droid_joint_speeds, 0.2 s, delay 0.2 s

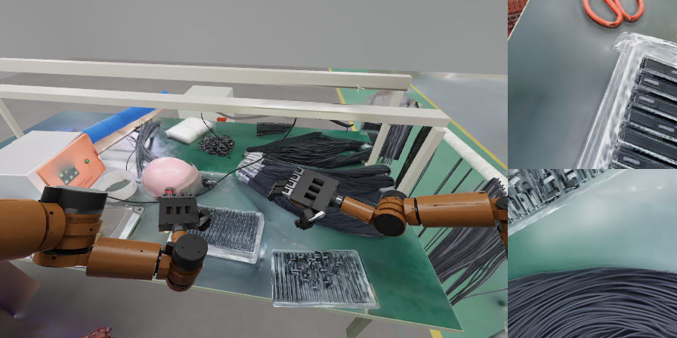R joints 148 -54 -1 69 -95 -33 -28, 628 -145 154, 14 4 -99, -93 -34 -15, 111, tips -94 -59 160, -148 -175 145, -124 -197 143, -38 -91 42, -19 -109 35. L joints -136 -92 -11 56 38 -99 84, 649 256 68, 11 7 -99, 62 78 12, 25, tips -95 80 143, -91 107 142, -62 117 141, -37 90 43, -18 109 35. Torso joints 583. Base. Head 0 39. Camera 95 -1 787, 78 0 -63, 0 -100 0

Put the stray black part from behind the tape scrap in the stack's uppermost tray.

[0.00, 0.00, 0.00, 0.00, 0.00, 0.00, 0.00, 0.27, 0.000, 0.000, 0.000, 0.000, 0.000, 0.000, 0.000, 0.000, 0.000, 0.000, 0.000, 0.000, 0.000, 0.000, 0.000, 0.01, -0.02, -0.01, -0.04, 0.02, 0.02, -0.02, 0.85, 0.000, 0.000, 0.000, 0.000, 0.000, 0.000, 0.000, 0.000, 0.000, 0.000, 0.000, 0.000, 0.000, 0.000, 0.000, 0.000, 0.000, 0.000, 0.00, 0.00, 0.00]
